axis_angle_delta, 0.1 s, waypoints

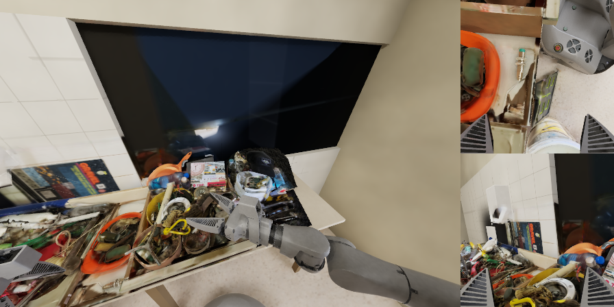R 360 126 313, 43 90 -8, 89 -43 -10, 119. L 167 550 170, 5 -13 -99, -92 -39 0, 119. Base. Camera 51 24 711, 86 0 -50, 0 -100 0

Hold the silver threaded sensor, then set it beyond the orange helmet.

right position: 0.0 0.0 0.0; rotation: -0.78 -0.12 -0.62 0.3
left position: 0.0 0.0 0.0; rotation: 0.92 -0.39 -0.02 0.2
base: 0.9 -0.2 -0.2
